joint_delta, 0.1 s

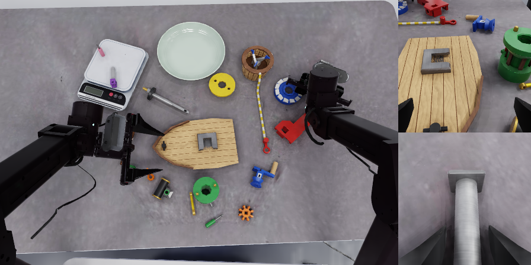R joints 4 126 72 15 24 18, 547 -333 16, 73 -34 -59, -42 -91 0, 39. L joints -7 107 59 -27 63 75, 322 112 78, -1 -91 -42, -100 1 1, 88. Camera 148 13 748, 32 0 -95, 0 -100 0

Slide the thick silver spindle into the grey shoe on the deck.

R500500500500500500494
